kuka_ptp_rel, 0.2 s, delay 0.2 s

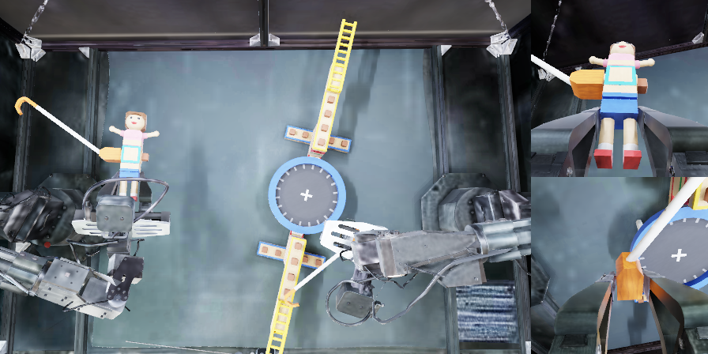R joints 9 -10 18 -2 82 -63, -36 -169 184, 4 -2 -100, 30 95 -1, 21. L joints -26 -10 36 51 104 -114, 71 244 222, 89 10 -44, 0 -97 -24, 30. Camera 0 -7 853, 11 1 -99, 0 -100 -1

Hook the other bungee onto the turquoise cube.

R: PTP_REL {A1 1.43, A2 -0.70, A3 5.45, A4 -0.46, A5 -4.79, A6 -5.70}
R: GRIP(0.0)
L: GRIP(0.0)
